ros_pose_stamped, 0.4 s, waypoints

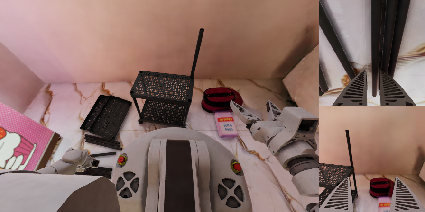R 339 -263 539, 94 -1 -35, 0 -100 2, 119. L 163 599 26, 2 38 -92, -100 5 0, 35. Base. Head 5 55. Camera 39 32 950, 56 9 -82, 7 -100 -6
right_pose: {position: {x: 0.3393, y: -0.2629, z: 0.5386}, orientation: {x: 0.822, y: 0.007, z: 0.569, w: 0.008}}
right_gripper: {position: 0.1187}
left_pose: {position: {x: 0.1632, y: 0.5993, z: 0.0264}, orientation: {x: -0.675, y: 0.712, z: 0.135, w: 0.142}}
left_gripper: {position: 0.0349}
base: {forward: 0.0000, left: 0.0000, turn_left: 0.000}
head: {pan: 0.096, tilt: 0.967}

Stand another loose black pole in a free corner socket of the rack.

right_gripper: {position: 0.1186}
left_pose: {position: {x: 0.1622, y: 0.5995, z: 0.0203}, orientation: {x: -0.674, y: 0.712, z: 0.137, w: 0.142}}
left_gripper: {position: 0.0000}
head: {pan: 0.096, tilt: 0.965}
